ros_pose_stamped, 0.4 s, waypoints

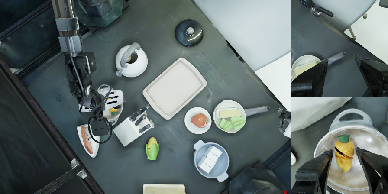R 204 -102 31, -9 24 -97, 86 -47 -20, 41. L -211 264 174, -44 -43 -79, -67 74 -3, 47. Camera 148 21 766, -8 -10 -99, -78 62 0
right_pose: {position: {x: 0.2042, y: -0.1016, z: 0.0309}, orientation: {x: -0.856, y: -0.500, z: -0.023, w: 0.130}}
right_gripper: {position: 0.0410}
left_pose: {position: {x: -0.2108, y: 0.2643, z: 0.1738}, orientation: {x: 0.336, y: -0.884, z: 0.131, w: 0.297}}
left_gripper: {position: 0.0475}

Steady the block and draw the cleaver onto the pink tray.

right_pose: {position: {x: 0.2100, y: -0.1042, z: 0.0785}, orientation: {x: -0.853, y: -0.504, z: -0.032, w: 0.135}}
right_gripper: {position: 0.0403}
left_pose: {position: {x: -0.0817, y: 0.2093, z: 0.1740}, orientation: {x: 0.393, y: -0.773, z: 0.358, w: 0.345}}
left_gripper: {position: 0.0200}
